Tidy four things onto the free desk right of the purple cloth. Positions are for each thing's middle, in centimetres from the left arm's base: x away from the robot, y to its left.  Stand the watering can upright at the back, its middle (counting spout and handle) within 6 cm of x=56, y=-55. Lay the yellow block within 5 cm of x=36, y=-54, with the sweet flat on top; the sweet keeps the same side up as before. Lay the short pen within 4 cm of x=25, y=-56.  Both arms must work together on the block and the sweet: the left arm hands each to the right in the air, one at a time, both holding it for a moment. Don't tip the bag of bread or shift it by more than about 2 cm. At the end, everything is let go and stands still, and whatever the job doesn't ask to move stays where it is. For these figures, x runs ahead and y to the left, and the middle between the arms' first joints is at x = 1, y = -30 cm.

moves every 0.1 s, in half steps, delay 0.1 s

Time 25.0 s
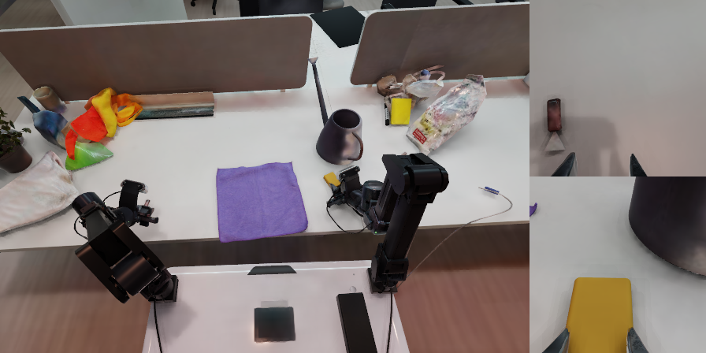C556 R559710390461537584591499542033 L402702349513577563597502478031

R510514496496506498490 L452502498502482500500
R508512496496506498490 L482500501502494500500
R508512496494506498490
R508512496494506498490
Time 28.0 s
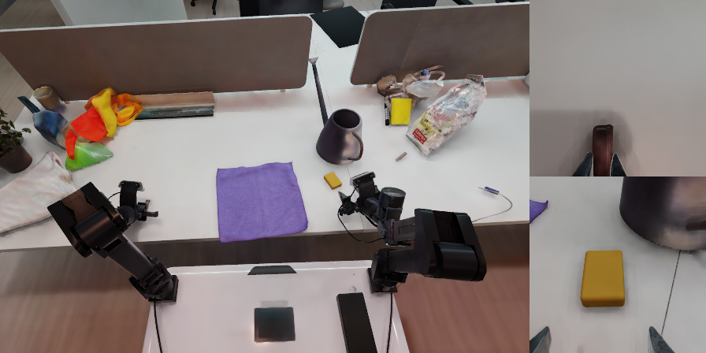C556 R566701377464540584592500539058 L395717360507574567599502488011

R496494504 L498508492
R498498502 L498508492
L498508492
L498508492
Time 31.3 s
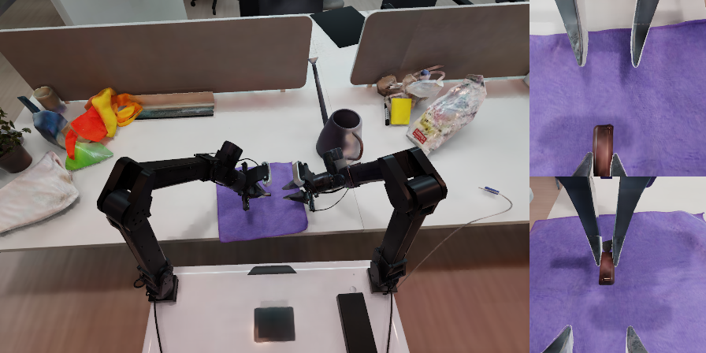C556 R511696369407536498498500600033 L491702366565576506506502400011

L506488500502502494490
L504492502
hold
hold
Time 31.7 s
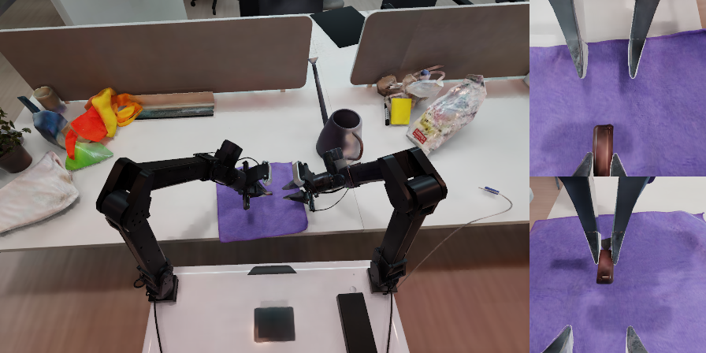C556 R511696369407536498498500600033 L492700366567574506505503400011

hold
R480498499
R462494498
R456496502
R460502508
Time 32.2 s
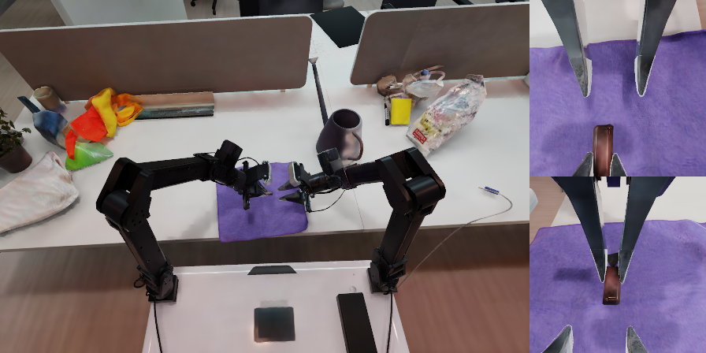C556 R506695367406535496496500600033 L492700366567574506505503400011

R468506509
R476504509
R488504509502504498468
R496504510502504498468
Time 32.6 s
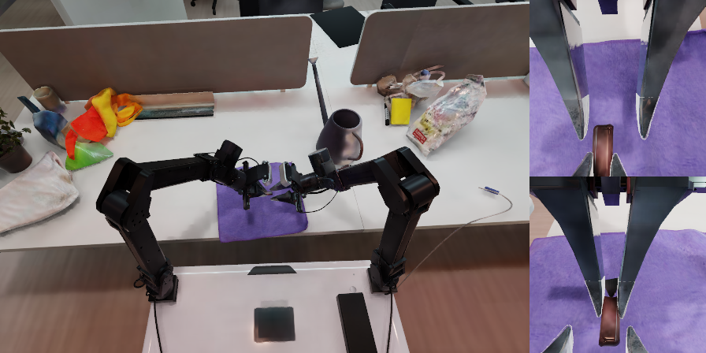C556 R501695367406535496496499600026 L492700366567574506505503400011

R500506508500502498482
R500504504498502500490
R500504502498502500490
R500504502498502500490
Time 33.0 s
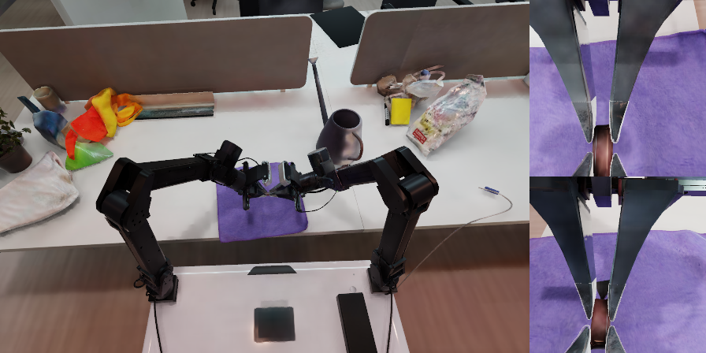C556 R500695368407535497497498600011 L492700366567574505505502400011

R500504502
R500504502
hold
hold
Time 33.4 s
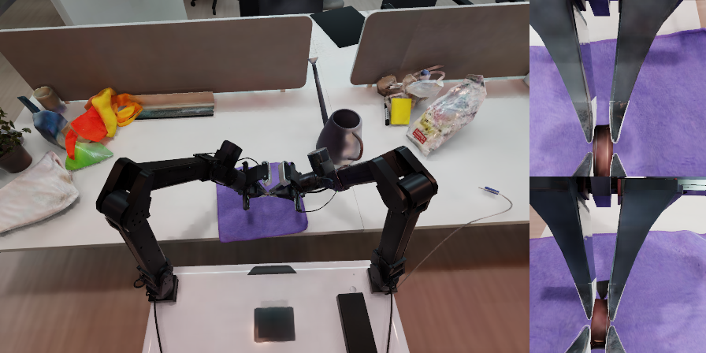C556 R500695368406535497497499600011 L492700366567574506505503400011

L502500500500502500516
L502500500500502500516
L500500500500500500512
L498504496
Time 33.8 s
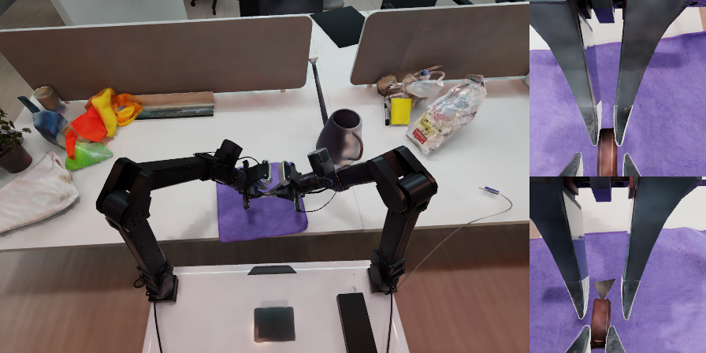C556 R500695369407535498498500600011 L492700367567574506505504400025

L498506496
L498504496
L498504496
R522498501502502500490 L480484497
R542496502502506500490 L464466496
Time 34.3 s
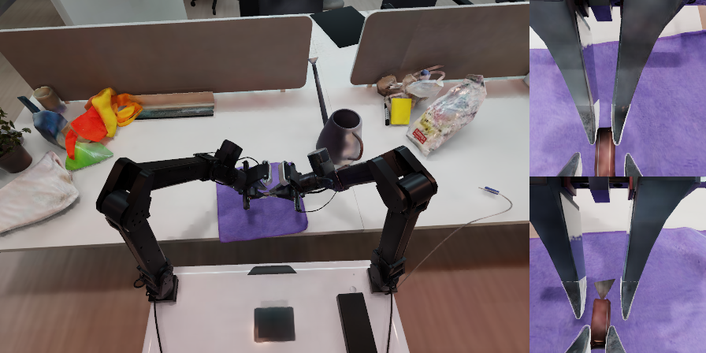C556 R501696369407536498498500600011 L492700366567574506505503400026

R566494505502514502490 L434450493500482494500
R576492506502518504490 L416444490501468488500
R592496512502538504490 L412456488501452482540
R603498519502556502490 L418470490503442480540
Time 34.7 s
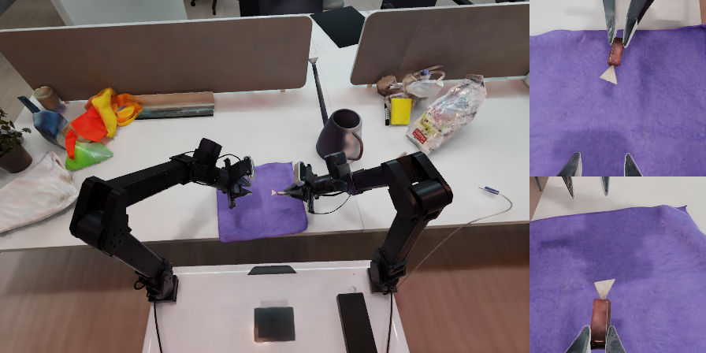C556 R514696370407537510511500599011 L479692364567572517520504402033

R607500531502568502490 L422476492505438478540
R604500537504572502490 L420474502509436480530
R605502535504572502490 L418476502509434482517
R606500535504574502490 L416476500511434482506
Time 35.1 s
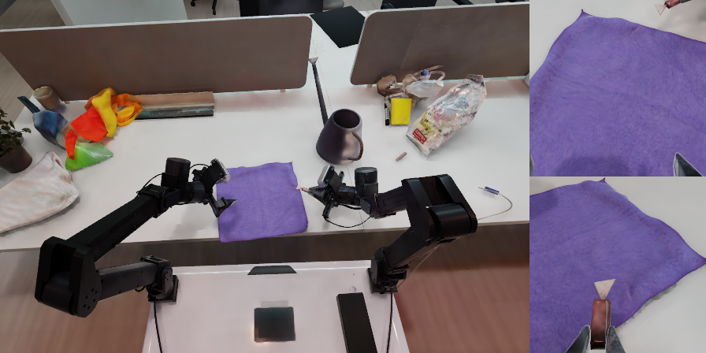C556 R536698374420537547551500586011 L465689359563563546556504417085

R606500535504572502490 L416476500511436484500
R607500533504572502490 L416476500513436485500
R589498528504560502490 L430482499511448488500
R573496523504548502490 L442490497506458492500
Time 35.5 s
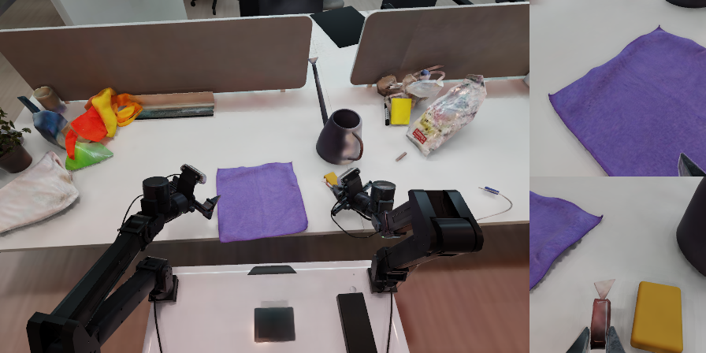C556 R556700379449537578583499555011 L453685357545552573584504446088

R541492516504528502490 L468496501502476496500
R518492509504512502490 L484500501500488498500
R504494504 L494502502
R502494504 L496500502
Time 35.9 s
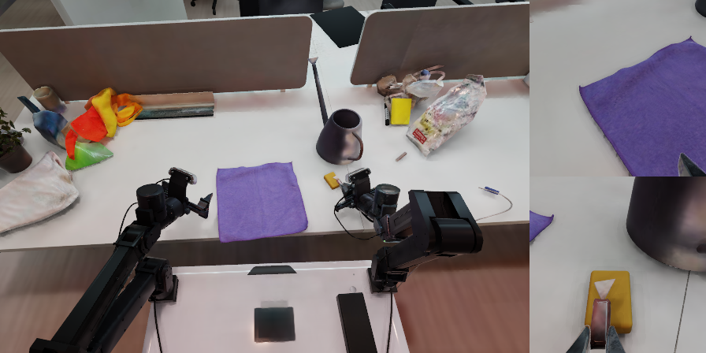C556 R563700381462536585591499541011 L448684356536549579590502457088

R502494504 L496500504
R502494504 L496498504
R502496504 L498498502
R502498502
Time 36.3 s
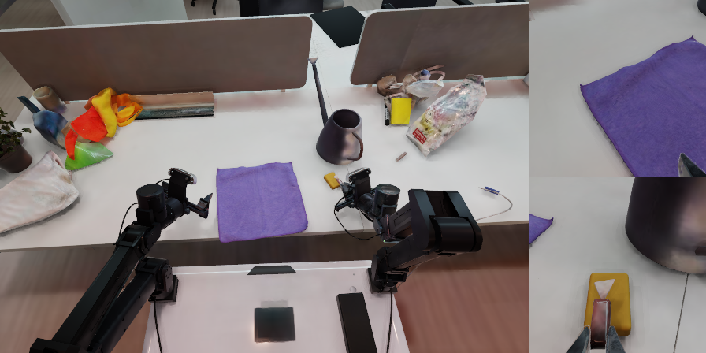C556 R563700381462535585591499541011 L448685357535549579591502458088

hold
hold
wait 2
R491510520
R480520537500502500490
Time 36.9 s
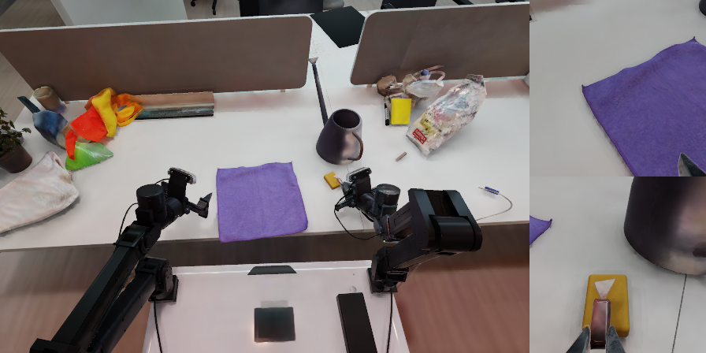C556 R563700382462536585591499541011 L448684357535549580591502459088

R480520543
R484520539
R491518524
R495514512
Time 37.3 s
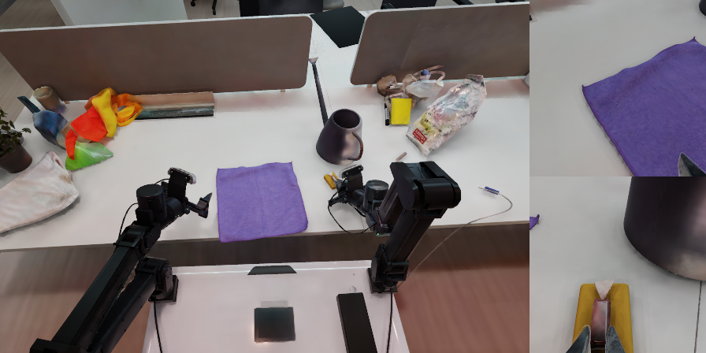C556 R560707389463536586592499540011 L448684357535549580591502459088

R498506504502502500517
R498502502500502500517
R498502500500500500512
hold
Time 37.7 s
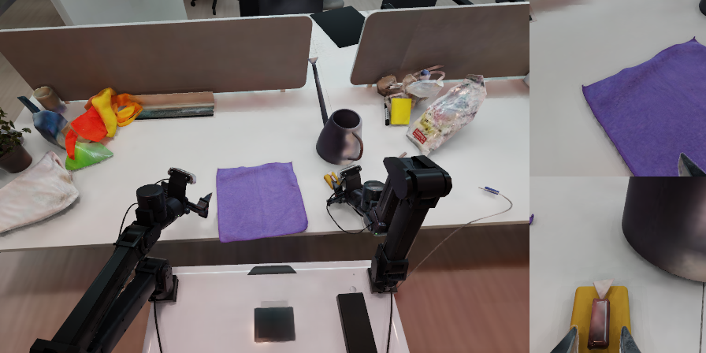C556 R560707390464535586592499539026 L448684357535549580591502459088

hold
hold
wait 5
R504478490
R509458484
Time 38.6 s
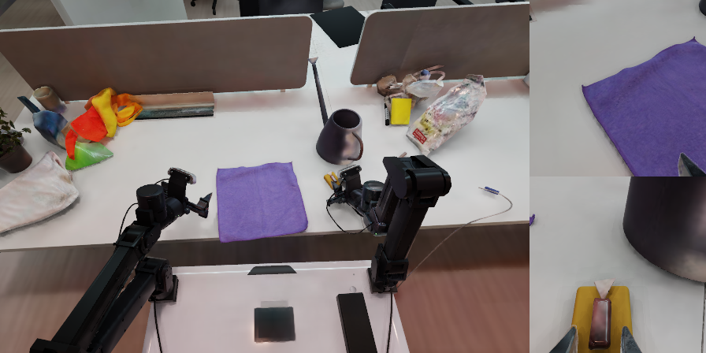C556 R560706389463535586592499539027 L448684357535549580591502459088

R533438485494508498500
R555434487488514495500
R589470514478528495500
R612510539470536495500
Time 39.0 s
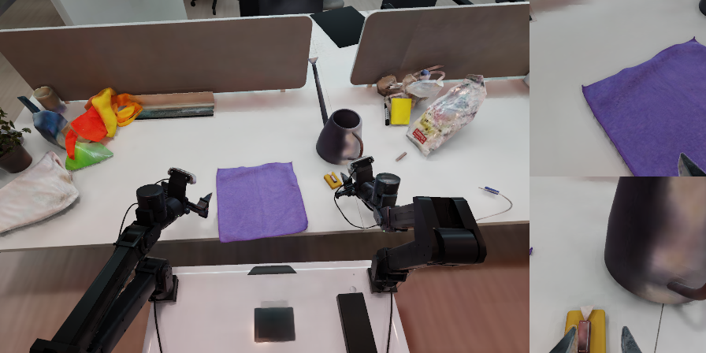C556 R567692389470534589594497533027 L448684357535549580591502459088

R628520556472542495500
R629510560476544495500
R629508560474550497500
R629508560472554501500
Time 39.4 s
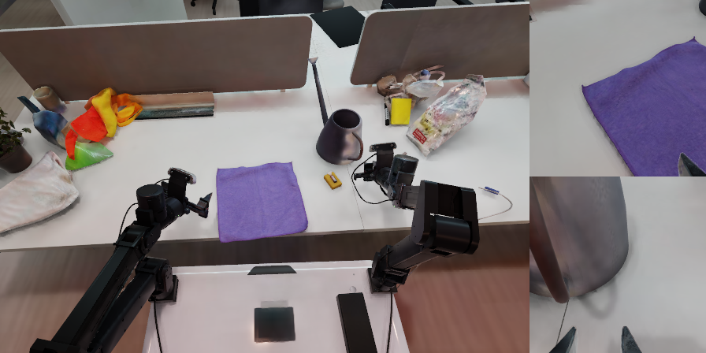C556 R594694402498551586600498504027 L448684357535549580591502459088

R618510551470562505500
R606510541468568507500
R581510528465570510500
R563510517465572514500
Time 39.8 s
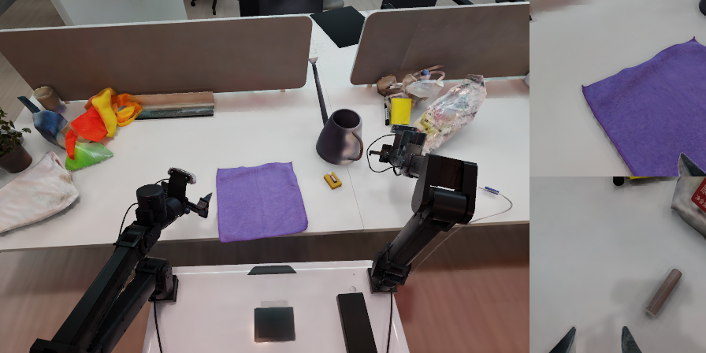C556 R613695412524564573595498470027 L448684357535549580591502459088

R540512504469570519500
R526512493471572521500
R517510487475562519500
R511508484479550515500
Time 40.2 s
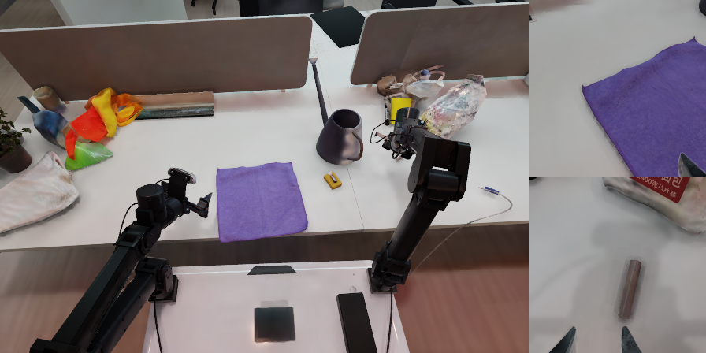C556 R620697415541579547576499435027 L448684357535549580591502459088

R507504484488530507500
R505500486494514502500
R506498490496506498500
R506496494
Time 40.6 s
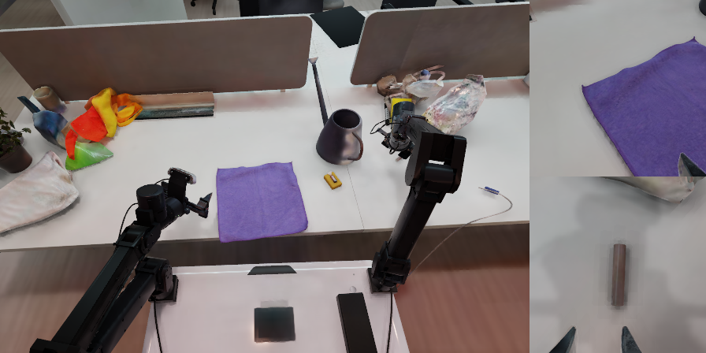C556 R621699414542584535565499424027 L448684357535549580591502459088

R506494494
R506494494
R506496496
R504496498
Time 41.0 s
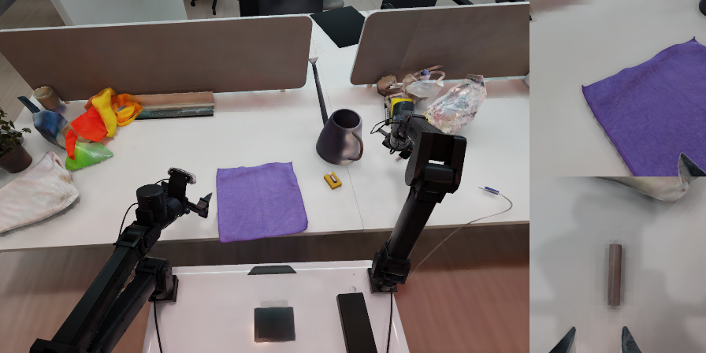C556 R621698413544584533564497423027 L448684357535549580591502459088

hold
hold
hold
R516512509500502500500
R529526517500504500500
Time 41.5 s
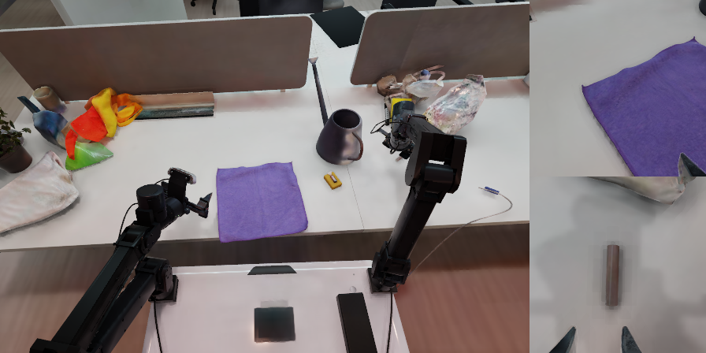C556 R622698414544583533563497423027 L448684357535549580591502459088

R541552524500504500500
R543566526502504500500
R529556521
R513540517
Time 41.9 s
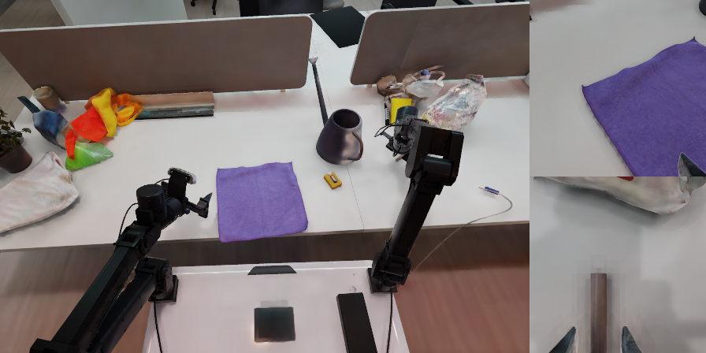C556 R630710416546584530560496420027 L448684357535549580591502459088

R501528514
R500528508
R498520502500498502480
R498510502500498502480
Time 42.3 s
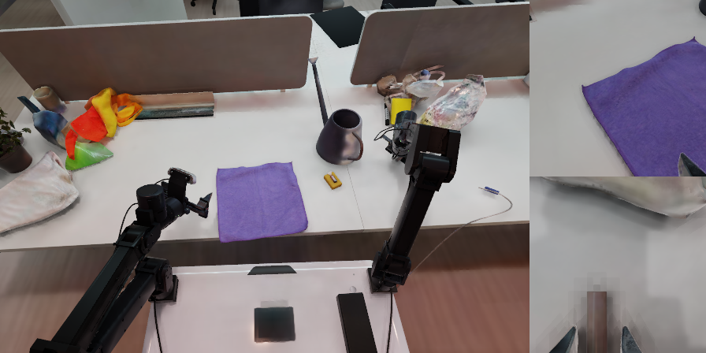C556 R631713418546583531560497420017 L448684357535549580591502459088

R498506502500498502491
R498506502
R496506502
R498506500
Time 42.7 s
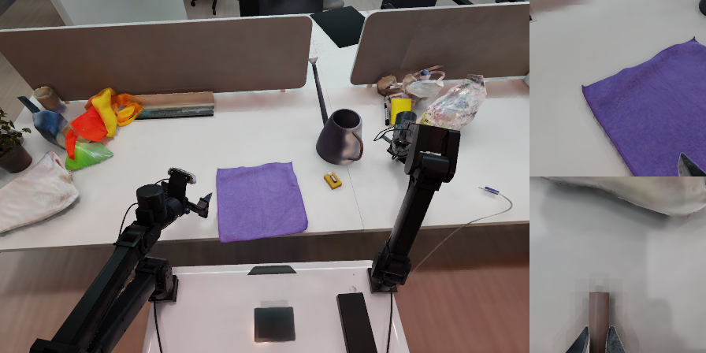C556 R631713418546583531560497420012 L448684357535549580591502459088

R498506500
R496504500
R496504500
R496504498
R496504498
R496504498
R498504498
R498504498
R498504498
R496478498
R496454496
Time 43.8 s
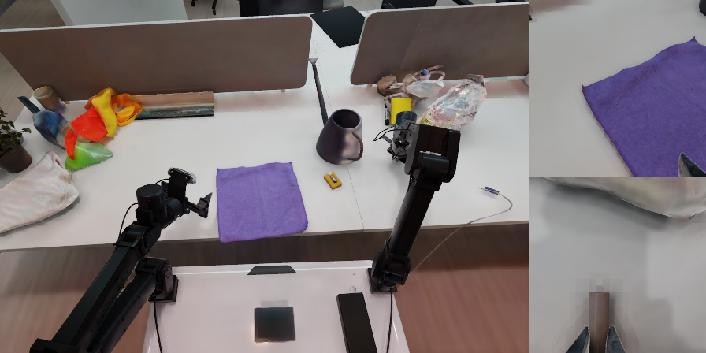C556 R631713418546583532560497420012 L448684357535549580591502459088

R477426471500492500490
R468402456504484496490
R447430431504468494490
R430470411502458496490
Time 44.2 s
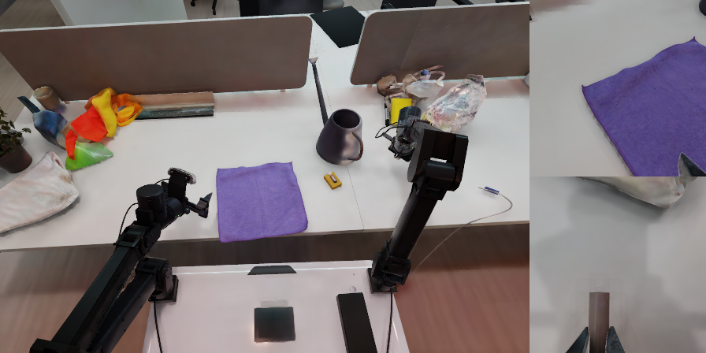C556 R625703411542584535566498425011 L448684357535549580591502459088

R418492406500458496490
R416488418504462494490
R409486428506468496490
R405488432506474496490
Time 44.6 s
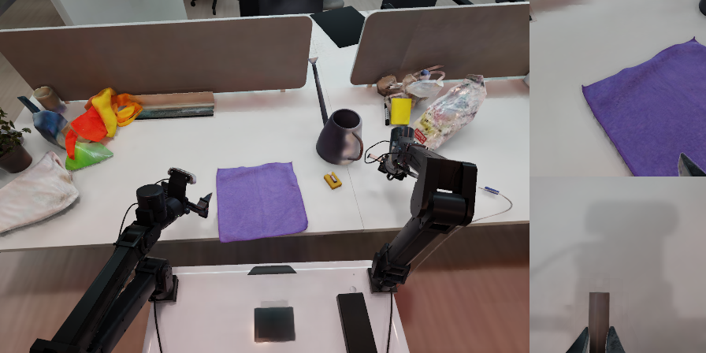C556 R607702392531585543583497445011 L448684357535549580591502459088

R401490433506482496490
R399492431504490496490
R401492431504494498490
R401492431502498498490
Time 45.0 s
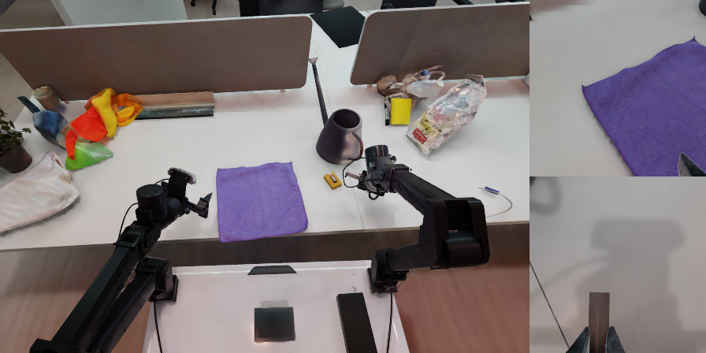C556 R583702377523584549592498460011 L448684357535549580591502459088

R415516440502500498490
R428540447504502498490
R463546472506506496490
R488538499508508498490
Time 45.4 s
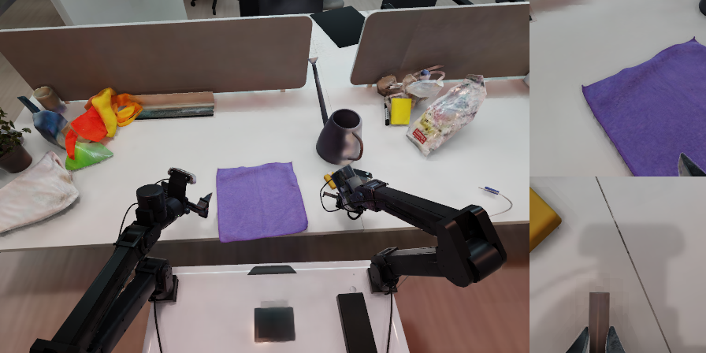C556 R568708366521585547593496464011 L448684357535549580591502459088

R501524514510506498490
R503514514508504498490
R503502514508504498490
R504498506506502498490
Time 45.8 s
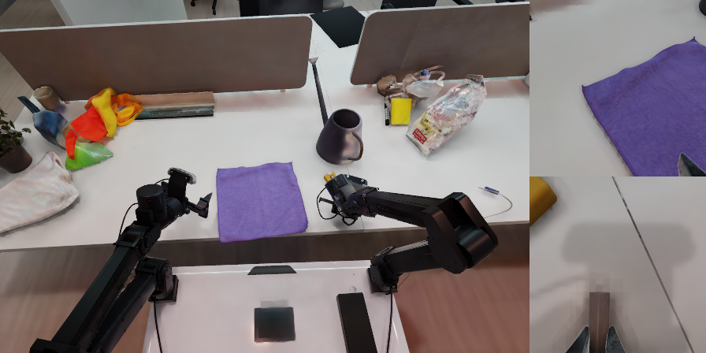C556 R567713366522584549593497463012 L448684357535549580591502459088

R504498502
R504498502
R504498502
R504498502
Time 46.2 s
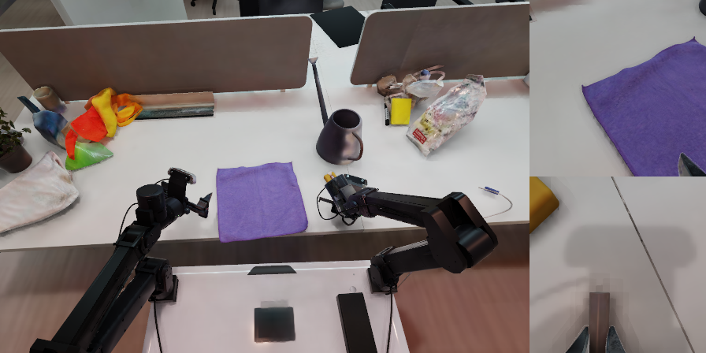C556 R567713366522583550593498462012 L448684357535549580591502459088

R504498502
R504498502
R504498500
R504498500
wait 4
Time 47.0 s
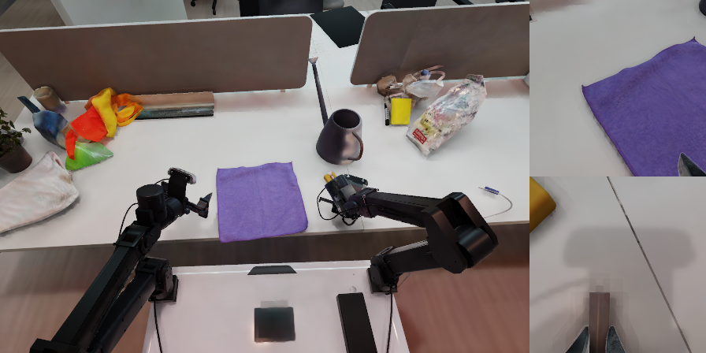C556 R568713366523583551592497462012 L448684357535549580591502459088

R500498500500500500517
R500498502500500500517
R498498502500500500513
hold
hold
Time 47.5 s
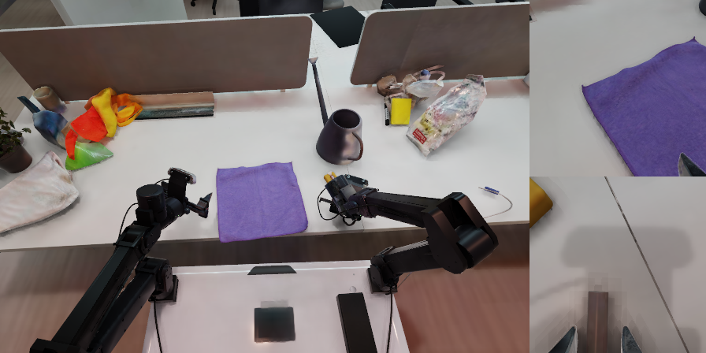C556 R568713366524583550592497462027 L448684357535549580591502459088

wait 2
R496484494
R493468486
R493436476502492500540
R495414470504486498540
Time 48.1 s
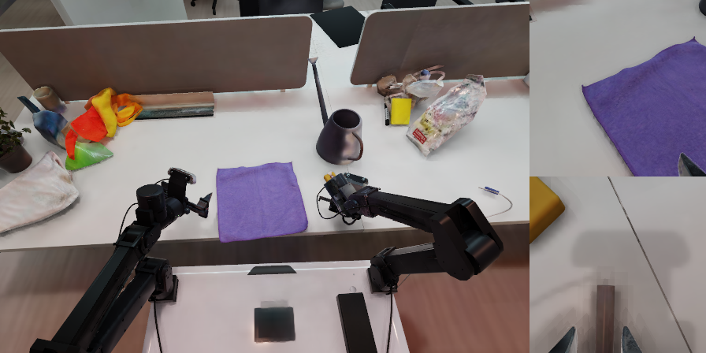C556 R566707365522583552593498463041 L448684357535549580591502459088

R505394472512470493540
R511386476519456489528
R513384481521448489515
R511386482520444491505
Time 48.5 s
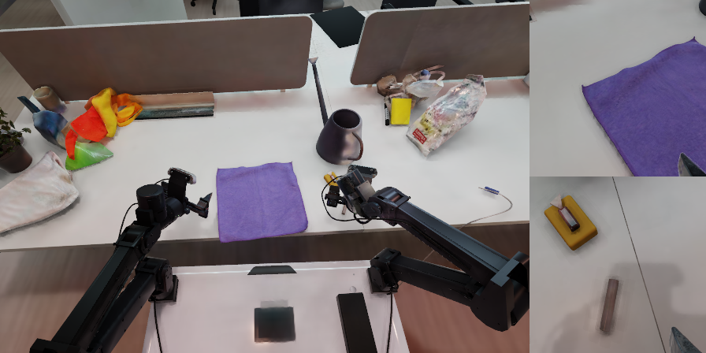C556 R566687362513576564598500481086 L448684357535549580591502459088

R505410484514452495500
R499430488512458497500
R494468492504474496500
R492488496502486498500
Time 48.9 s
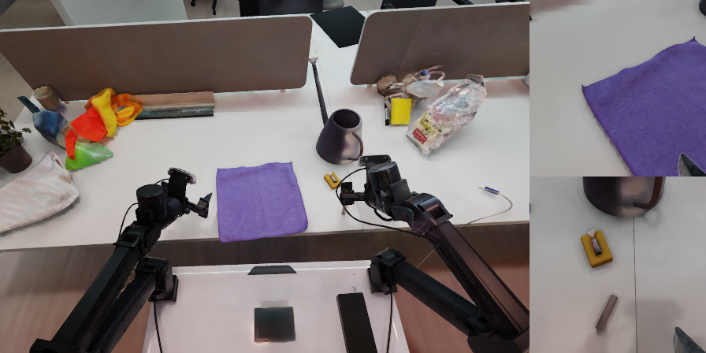C556 R568669359496567574600498507088 L448684357535549580591502459088

R492500498500492500500
R492500500
R492500502
R494500502
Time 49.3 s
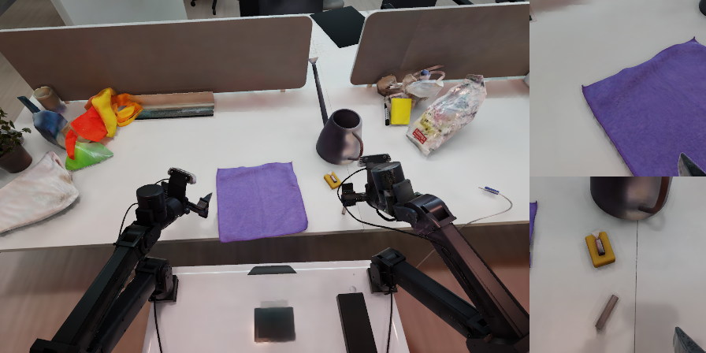C556 R567669359495568574600497509088 L448684357535549580591502459088

R496500502
hold
hold
hold
